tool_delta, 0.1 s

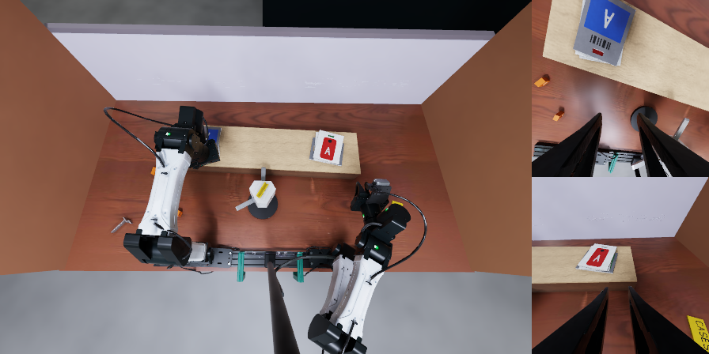R 349 690 219, 6 37 93, 100 -1 -6, 27. L -185 662 308, 7 96 26, 95 -14 27, 44. Camera 896, 1 94 34, 100 -1 0

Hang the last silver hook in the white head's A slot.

R500500500500500500501 L510472520505495484501
